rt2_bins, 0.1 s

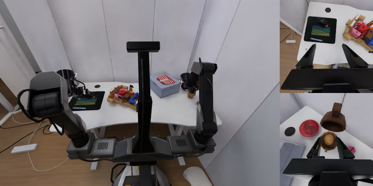R 441 -450 87, 53 -63 -56, -77 -64 -1, 44. L 235 381 224, 75 11 -66, 15 -99 1, 81. Camera -367 25 673, 79 -2 -61, -3 -100 0

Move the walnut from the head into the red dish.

0 128 128 127 128 128 128 131 128 128 128 128 128 128 27
